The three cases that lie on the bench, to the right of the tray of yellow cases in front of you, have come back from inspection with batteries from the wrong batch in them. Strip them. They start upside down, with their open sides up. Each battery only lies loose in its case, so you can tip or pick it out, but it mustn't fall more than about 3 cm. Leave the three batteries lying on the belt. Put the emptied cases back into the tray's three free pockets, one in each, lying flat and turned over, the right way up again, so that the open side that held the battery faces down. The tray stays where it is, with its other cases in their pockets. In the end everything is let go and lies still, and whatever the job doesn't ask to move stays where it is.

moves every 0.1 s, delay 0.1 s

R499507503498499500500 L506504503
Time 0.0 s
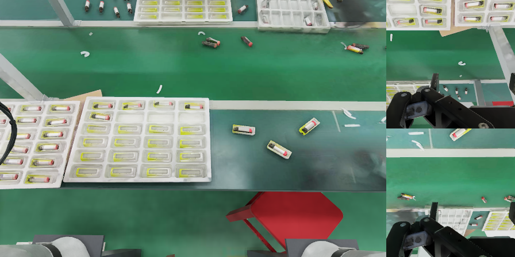C564 R608587315500587549400499503087e588543167 L396586321499587549400498501088e410542171

R498515505497499500500 L511508507
R497524509493497500500 L518512512
R497527511490496500500 L519513514500500499500
R498528512488495500500 L520513513499500498500
R498526512487495500500 L520513513
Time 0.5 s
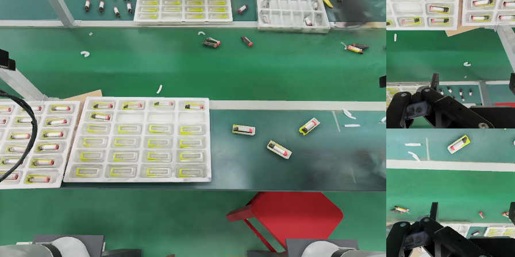C564 R607599319498593536400499498087e590534177 L405591326500588548400499502088e409539175

R498526511487495500500 L520513513499500498500
R498526511487495499500 L521514513
R498527511487495498500 L520514513499501497500
R497527511487495498500 L520513513499501497500
R497527512487495498500 L519513513499501497500
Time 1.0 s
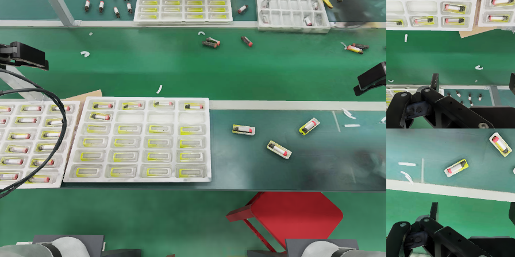C564 R605614324498599512401499489087e594522200 L415599332504588546400503503088e408532183

R498527512487495498500 L520512513498500497500
R498527511487495498500 L521513513498500496500
R498526511488495498500 L520512514498501496500
R498526511488495497500 L520513514499501496500
R498527511487495497500 L520513513498501496500
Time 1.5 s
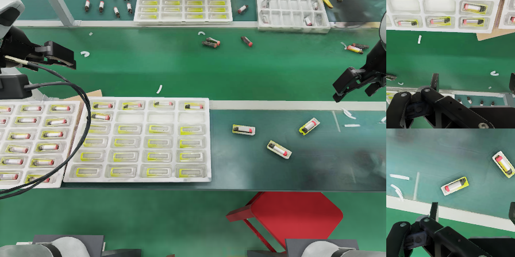C564 R604630329501599489402499479087e594517227 L426606338510590543401509504088e406525195

R498527511487495497500 L520513513498501497500
R499526512487495497500 L520512514498501497500
R498526511488494496500 L521513514499500496500
R497526512488494496500 L521514513499500496500
R498527512488495495500 L520513513498501496500
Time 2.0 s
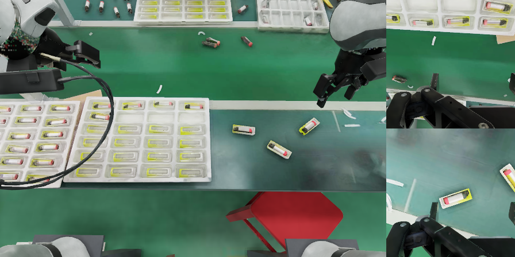C564 R602644335510594466405499469087e592521253 L437613344516590540401516505088e406520208

R499527512487495495500 L520512513498501496500
R498526512487495495500 L519512514498501496500
R497526512488495495500 L520514513499501496500
R499525511488495495500 L520513514499501496500
R499524510488495494500 L520513514498501497500
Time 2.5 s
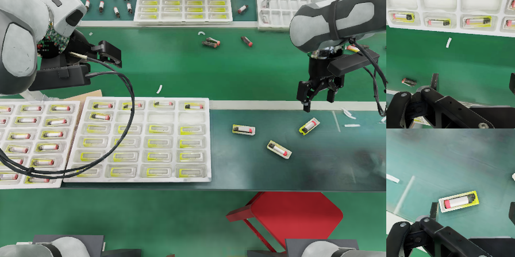C564 R601659340522582448408499461087e588533277 L447620350523590537403522506088e407517222

R500521509488495494500 L517511512498501497500
R500519508489495494500 L516509512499501497500
R500509504494497497500 L508505506
R501508503493497496500 L507505506499500499500
R502507501491496495500 L508505506499500498500
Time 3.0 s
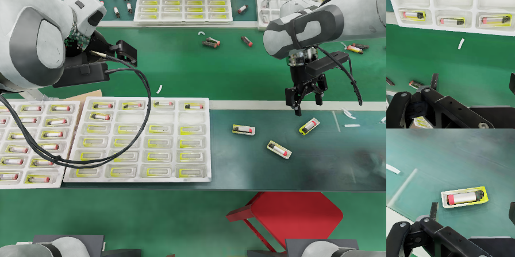C564 R601667342533570437411500454087e584547291 L454624354527590535404526507088e410516231

R500510503493497496500 L508505505
R500510502493497496500 L506505505
R504502500492497495500 L504503504500500499500
R501505501493497496500 L505504504
R500508501494496496500 L505504505500501499500
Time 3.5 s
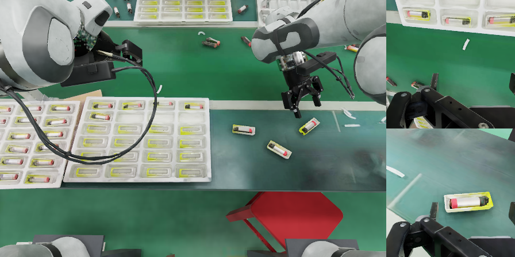C564 R601672342542557430414500448087e581556297 L457626356529590533404528507088e411516235

R504503498493496495500 L505503504
R503502499494497496500 L504503504
R501506500496498497500 L504503504499500499500
R503504499497499498500 L504503504
R502501499 L503502503
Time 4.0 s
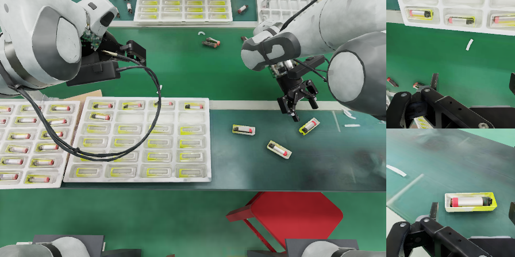C564 R602674341548548427417500445087e578564300 L459628358530590532405529507088e413516238

L501501501
hold
hold
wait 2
R502503496
R503506492
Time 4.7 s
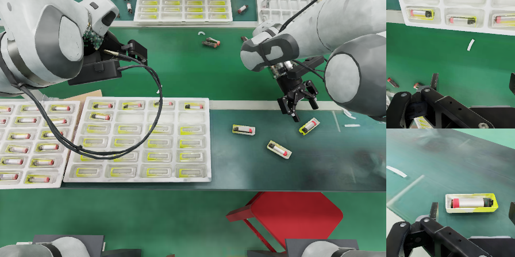C564 R603674341549547427417500445087e578564301 L460628358530590532405529507088e413517239

R505508490500498500500
R504507491
R503506492
R503506494501499500500
R503505496
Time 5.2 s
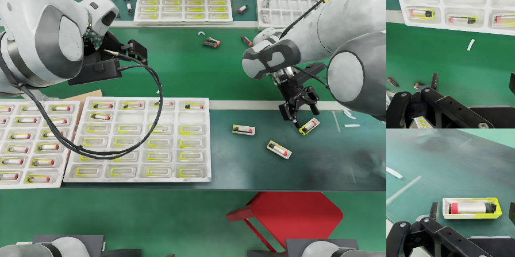C564 R605678336551547428418500442087e578563300 L460628358530590532405529507088e413517239

R503504496
R503505496
R503505496
R502505497
R501504497
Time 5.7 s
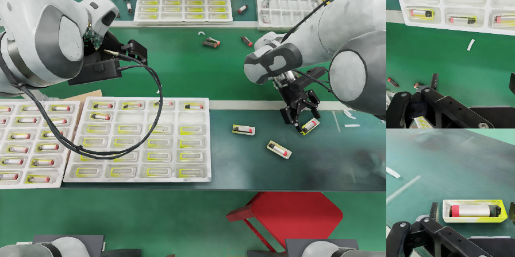C564 R606680335551547428418500442087e578563300 L460628358530590532405529507088e413517239

R501503498
R501502499
hold
hold
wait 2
R500500500500500500460 L505503503500500500460
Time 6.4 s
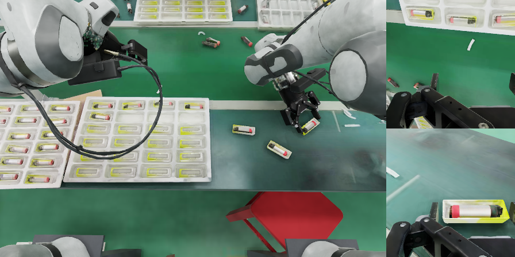C564 R606681334551548428418500442087e578562300 L460628358530590532405529507088e414517240

R500500500500500500460 L510507506500500499460
R500500499500500500460 L514510509500500499460
R500500499500500500460 L514511510499500498467
R499492500500500500460 L514509509498501497477
R498485501500500500460 L514509509498501497488
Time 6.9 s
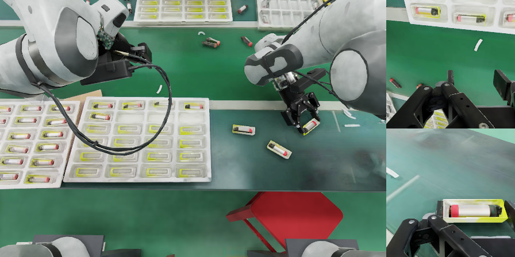C564 R606680334551548428418500442076e579560299 L466632362533589531406532507044e417518246

R493476504504498503490 L514509509498501496500
R489474506507496506490 L514509509498502495500
R482481509511494509490 L514509509497502495500
R477490513512493510490 L514509509497501495500
R474500514513492511490 L514509509497501495500
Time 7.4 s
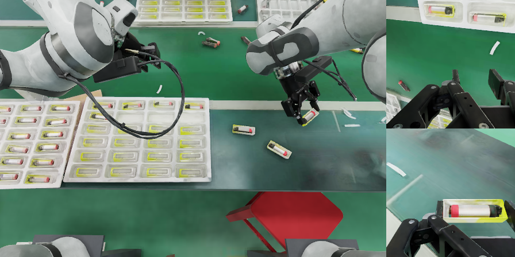C564 R599670340549564441423500436076e580548291 L473637366541587526409540507042e422520254

R474501514512493511490 L514509509497502494500
R474501514512493512490 L514509509497502494500
R474502515512493512490 L514509509497502494500
R474502515512493513490 L514510508497501495500
R473501514511493513490 L514509509497501495500
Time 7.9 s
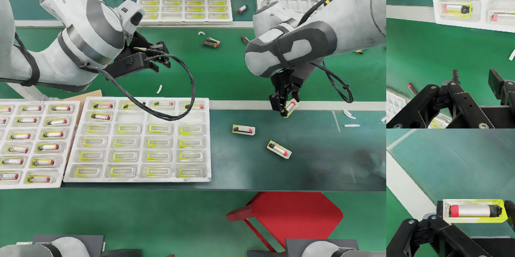C564 R584671349539585465433501426076e581538282 L480642370550584521413550507042e426524262

R474501515510493514490 L514509510497502495500
R473502515510493514490 L514509509497502494500
R473502515510493514490 L514509509497501494500
R473501515509493514490 L514509509497501495500
R472500515509493515490 L514509509497502495500
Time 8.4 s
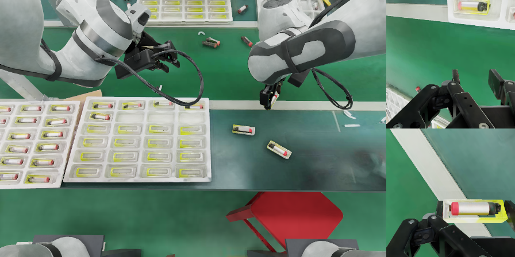C564 R569671358519597487444500417076e584533277 L488646374558580515419558507042e429529270

R473500515509493515490 L514509509497502494500
R473501515508493515490 L513509509497501494500
R472501515508493516490 L514508509497501495500
R472502517508493517490 L515509509497502495500
R473505515507493516490 L514509509497502494500
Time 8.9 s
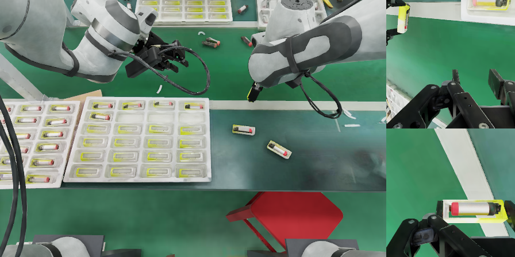C564 R555671367492600505455500410076e588534278 L495650378566575509425565506042e431535279

R472507515506493516490 L513509509497501494500
R471508517506493517490 L514508509497501494500
R473510517506493518490 L515509508497501494500
R474511517506493518490 L514510508497502494500
R474509516506493518490 L513510507497502495500
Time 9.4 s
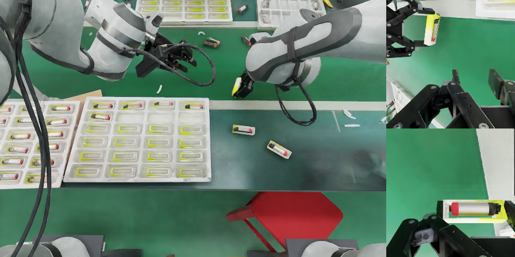C564 R541675375462591513468500405076e600542286 L502656382573568504432573504042e432542286

R474507516505492518490 L514508507497501495500
R477504514504492518490 L515509506497501496500
R480503513504493518490 L515510505498501496500
R489502506502496511490 L508506504
R490501505502496511490 L507505502499500498500
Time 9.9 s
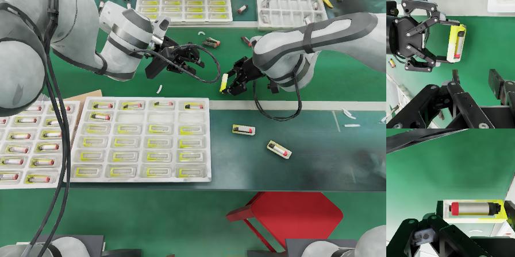C564 R531678381436575513479499402076e618560294 L509660385578563500437578502042e434549292

R486499505502494513490 L509505501
R491500506501496511490 L508506501499500498500
R497504505501495511490 L506506502
R490498503502494512490 L505504502
R491500505501495512490 L506504501
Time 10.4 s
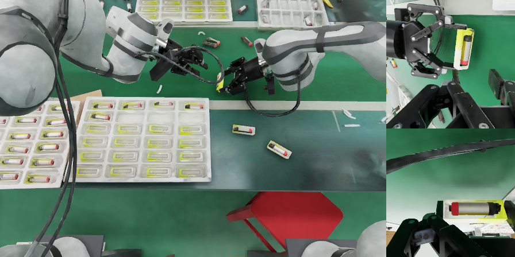C564 R525676383421560509489500401076e629574296 L512662385579562499438579502042e435552294

R497504503501495512490 L506505501
R492499503501494513490 L505504500
R493499504500496511490 L504503500
R496503503500497508490 L504504501
R494500502501496507490 L505504501
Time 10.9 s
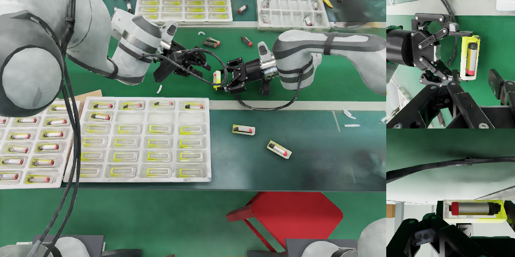C564 R523677384410544503496500400076e634588296 L515664385579562499438579502042e435553295

R495500502500498505490 L504503501
R499504501 L501502501
R499503499 L500500501
R499501499
R499502499
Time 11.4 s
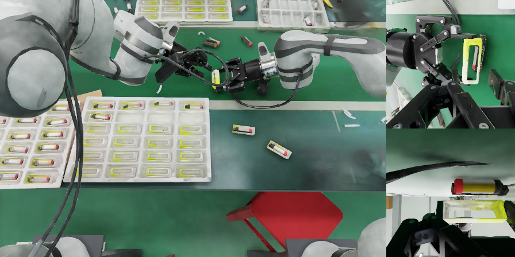C564 R522677385408540502498500400076e635592297 L516665385579562500438579502042e436554295

R499502499
hold
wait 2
R493491502
R485481503
R483480503
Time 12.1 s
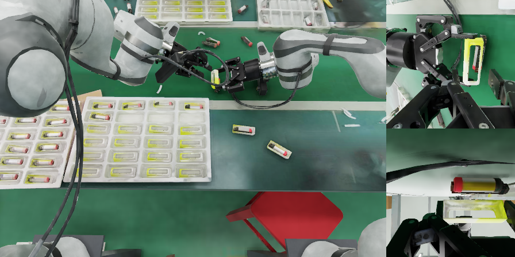C564 R520673386408540501498500400076e634591297 L516665385579562499438579501042e436554295

R487487501
R493494500
R495495500
R497496500
hold
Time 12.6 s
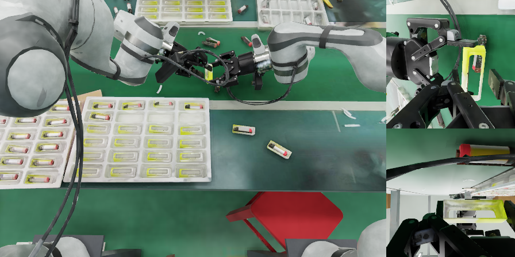C564 R515669386408540501498500400076e631588298 L516665385579562499438579501042e436554295

hold
hold
L500500500499500500460
L500500500499500500460
L500500500500501500462
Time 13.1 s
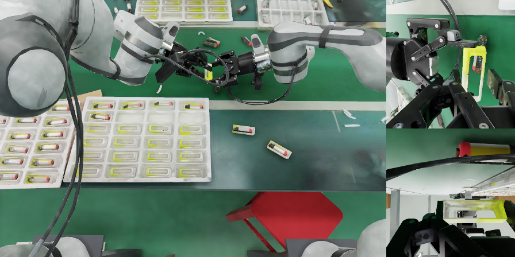C564 R515669386408540502498500400076e631588298 L516665385579562499438579501029e436554295

L500500500500500500472
L500500500500500500475
L500500500500500500475
R500500500500499500514 L500500500500500500475
R500500500500499500512
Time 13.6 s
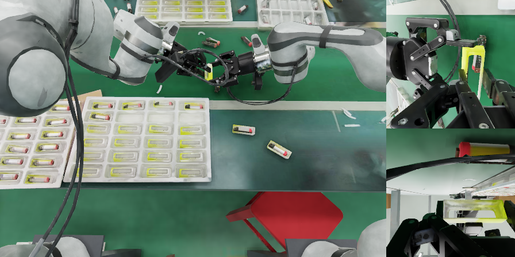C564 R515669386408540502498500400076e632587298 L516665385579562499438579501026e435554295

R506496500500500500512 L494495500
R513493501500500500507 L488491500
R522489496500499498500 L482488497500501500490
R526488490500498497500 L479489494501502501490
R524492483500496491500 L479493491502505502490
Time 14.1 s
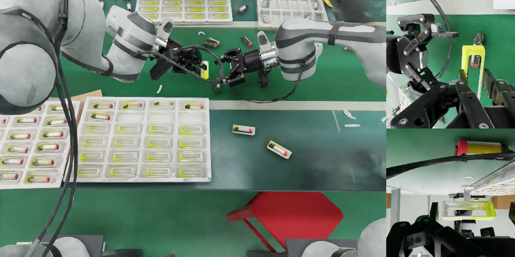C564 R523665385409542501499500400087e633581295 L510661385579562499438579502026e433551294

R520496477500494487500 L479495489504508504490
R516500474500493483500 L479498488505510505490
R515502473501493482500 L479499487505511506490
R515505473501493482500 L480500486505512506490
R515504473502493483500 L479501487505512506490
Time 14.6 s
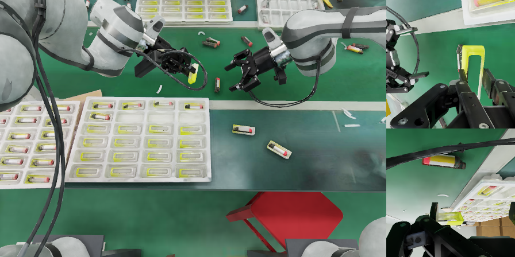C564 R532664372425566491512500401087e630561289 L499660380572569491434572522026e431546291

R515504474502493483500 L480501486505512506490
R516503473503493483500 L480502485505512506490
R515503474504493483500 L480501486506511506490
R515503474504493483500 L479501486506511506490
R515504474504493483500 L479501486506512506490
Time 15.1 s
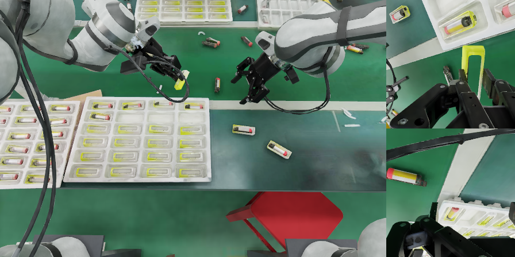C564 R540666357450586487526500403087e618543281 L489661373561577484434561544026e429542288

R515504474505493483500 L480501486505512506490
R515504474506493483500 L480502486505511506490
R515503474506494483500 L480502486506511506490
R515502475507494484500 L480501486506511506490
R516502475507493484500 L480501486506512506490
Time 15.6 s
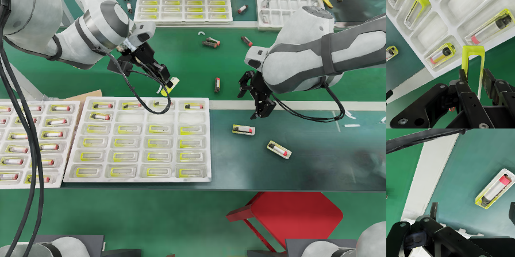C564 R547667343480598491539500408087e603529269 L479662366549585480440549564026e428538283

R516503475508493484500 L479501487506512506490
R515503476508493484500 L479502487506511506490
R515503475509493485500 L480502487506511506490
R515502475509493485500 L480502486506511506490
R515502476510493485500 L480501486506511506490
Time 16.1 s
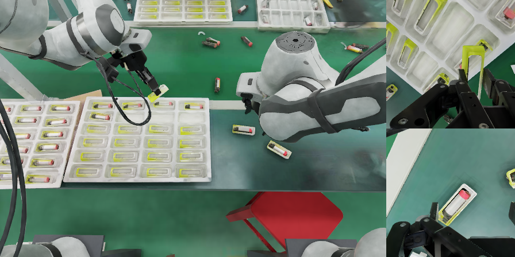C564 R555668329509599505551499414087e589521255 L469663360535592481452535580026e427533278

R515501476510493485500 L479501486506512506490
R514502476510493486500 L479501487506512506490
R515501476511493487500 L479501487506511506490
R514501477512493487500 L480502487506511506490
R514500477512493487500 L480502487506511506490
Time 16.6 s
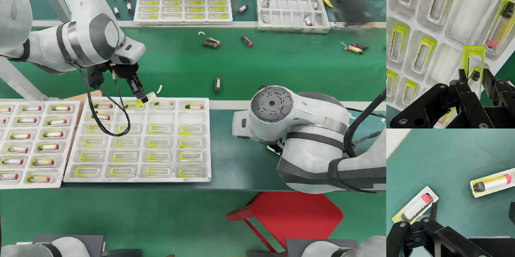C564 R563669316532591525563499422087e581518243 L458664354521596485469522592026e425529272

R511501481512493487500 L481504488506511506490
R510501485512493487500 L481504488506512506490
R505501493507496493500 L489502492504507504490
R503502495508496494500 L491503494504506504490
R506503495510494491500 L490504494505509505490
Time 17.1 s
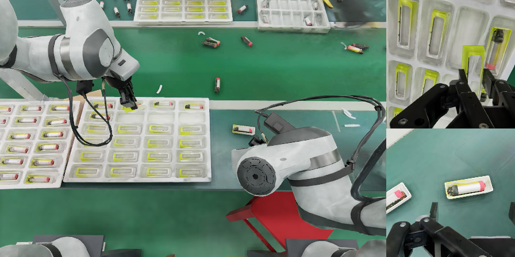C564 R567669309545578544570499429087e578518239 L451666349511599490484511598026e424526267

R504504494508496493500 L492504494504506504490
R502505498508496494500 L493502495504506503490
R503503503509495493500 L492503497504508504490
R501506498509495494500 L494504496504507504490
R501505502508495494500 L495503496503505503490
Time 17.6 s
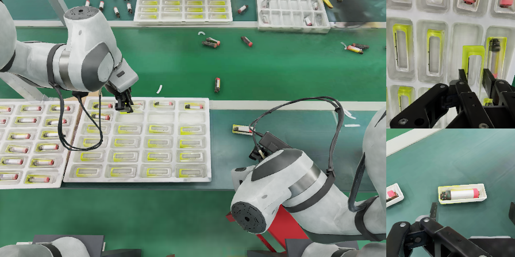C564 R570672305550563559576499435087e579521252 L447668347503600497498503600026e424525265

R500503507511494492500 L495503497502505502490
R500506503509496494500 L495503497502503502490
R499506504506497496500 L496503497
R500503507505497497500 L496503496
R499502504504498499500 L496502497
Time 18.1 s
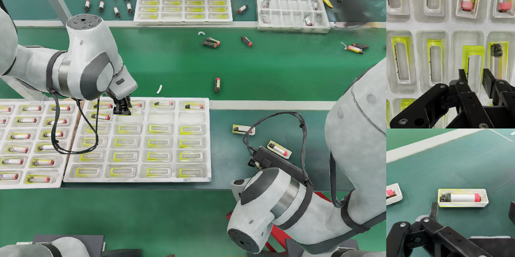C564 R571673307551549571581499442087e580529269 L445670346500600499502501600026e424525264

R498503501 L498500499
R498499503
R498499502
hold
hold
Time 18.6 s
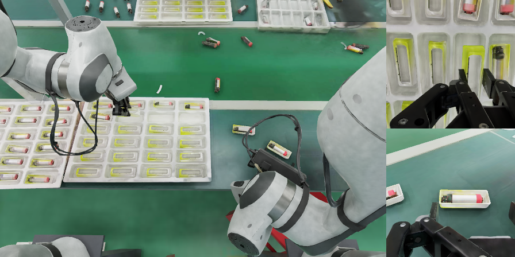C564 R571674308551548571581500442087e579531273 L445670346500600499502501600026e424525265

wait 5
R503504507 L500502500
R505507513 L500505500
R507511514 L500507500
R506510511 L501507500
R503506506 L501504501
R503505505 L501504501
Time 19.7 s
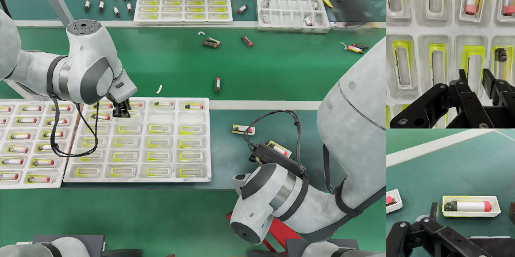C564 R573677313551548571581500442087e581533276 L445672345500600500502500600026e425525266

R503506505 L501506501
R503506505 L502506501
R502506504 L502505501
R503505503 L501505501
R503505503 L501505501
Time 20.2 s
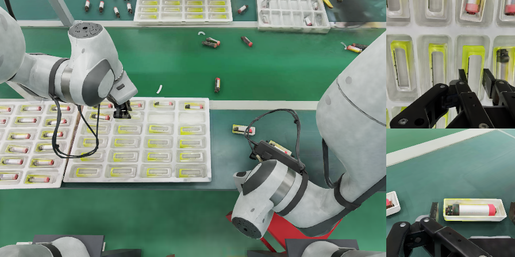C564 R575680316551548571581500442087e582535279 L445674345500600500502500600026e425526267

R502505503 L501506501
R502505503 L502506501
R502504501 L501505501
R500502500 L501503502
L501500502
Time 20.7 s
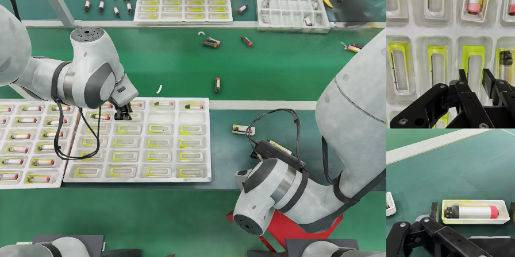C564 R576681317551548571581500442087e582537281 L445676345500600500502500600026e426527268

hold
hold
hold
hold
hold
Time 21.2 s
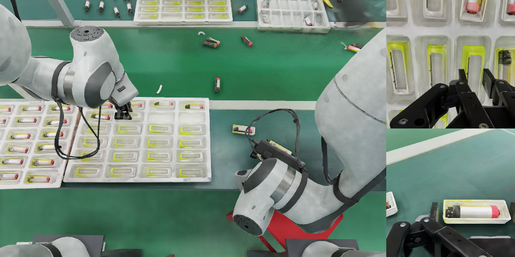C564 R575681317551548572582500442087e582537281 L445676345500600500502500600026e426527268

hold
hold
hold
R500500500500501500460 L500500500500500500516
R500500500500501500460 L500500500500500500516
R500500500500500499460 L500500500500500500516
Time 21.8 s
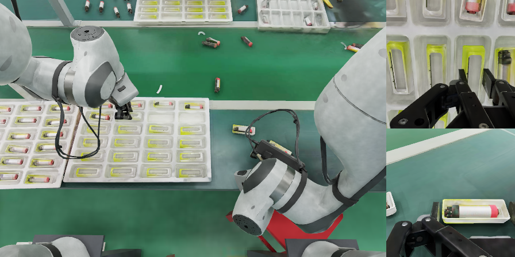C564 R576681317552548571581500441076e582536280 L445676346500600499502501600033e426527268

R500500500500500499460 L500500500500500500508
R500492501500500500460 L500492500
R500485502499501501460 L500485500
R498477504496502503490 L507474503499499499500
R498476505492504505490 L513470505499497499500
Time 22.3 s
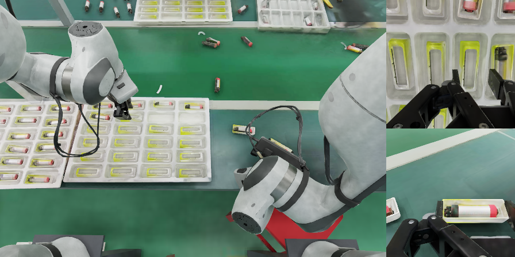C564 R575677317552550569580500440076e583532274 L446670346501600499501501600042e425526267

R495481512488506508490 L522479510496493497500
R493486516487507510490 L527491511494490496500
R490493521486507511490 L529499515494488494500
R490497521487507511490 L529499516494487494500
R490500521487507512490 L528497514493487493500
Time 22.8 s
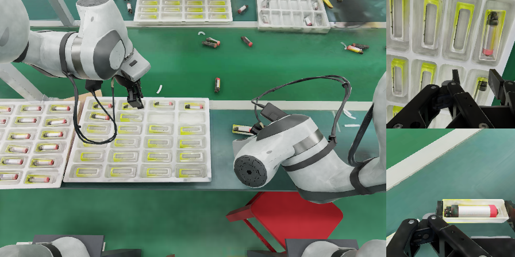C564 R571670326547573549572501430076e586522257 L460664353511599491483510598042e427527269

R490501521487507512490 L528497515493487494500
R489501521488507512490 L528498515493487494500
R488501522488507512490 L529498514493487494500
R488501521488506513490 L528497515493487493500
R489500521488506514490 L528498515494487494500
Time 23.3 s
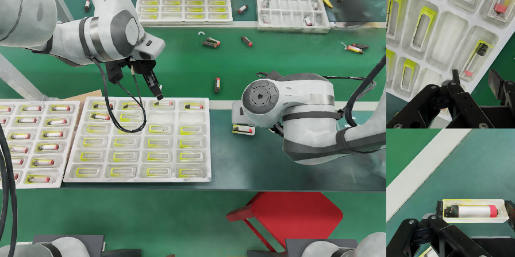C564 R565671338533591526561500421076e593524263 L475663360526595483462526589042e430533277

R489500521489507514490 L528498515494487494500
R488500522490507514490 L529498515493487494500
R487500522490507514490 L528497515493487493500
R488500521490506514490 L527497516493487494500
R488500521490506515490 L528497515494487494500
